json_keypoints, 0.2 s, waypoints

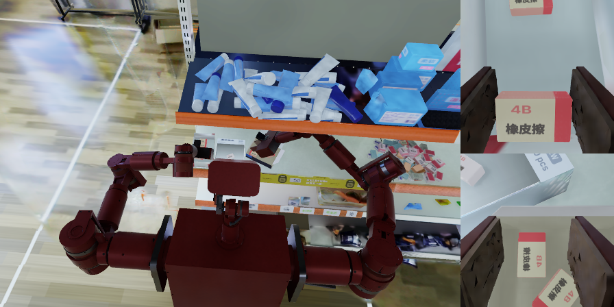R 522 -85 69, 27 56 -79, 90 -44 -1, 31. L 465 158 62, 51 -4 -86, -5 -100 2, 33. Camera -167 -1 1029, 55 2 -83, 7 -100 2
{"right": {"points": [490.3, -151.8, 163.4, 499.6, -74.0, 69.1, 545.2, -96.3, 68.8]}, "left": {"points": [403.5, 162.9, 165.2, 463.6, 131.0, 62.8, 466.0, 184.2, 61.5]}}

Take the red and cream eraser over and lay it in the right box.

{"right": {"points": [487.0, -164.6, 172.5, 500.0, -79.2, 85.8, 543.7, -100.1, 85.3]}, "left": {"points": [398.6, 172.9, 183.0, 464.3, 139.6, 86.0, 468.4, 181.6, 83.6]}}
